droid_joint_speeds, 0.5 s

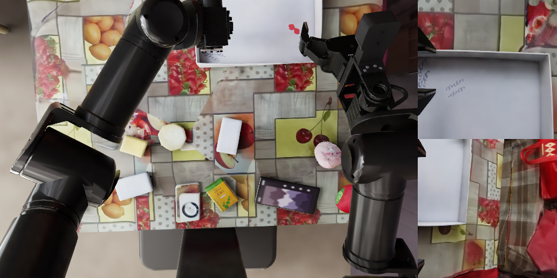R joints 16 -8 1 -123 -5 53 5, 459 -226 192, 79 12 -60, 14 -99 0, 107. L joints -33 1 -37 -55 90 54 69, 453 11 82, 11 0 -99, 7 -100 0, 43. Camera 296 18 875, -11 -1 -99, 1 -100 1

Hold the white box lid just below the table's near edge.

[0.00, 0.00, 0.00, 0.00, 0.00, 0.00, 0.00, 0.00, -0.06, 0.08, -0.11, 0.01, 0.05, -0.05, -0.08, 0.61]
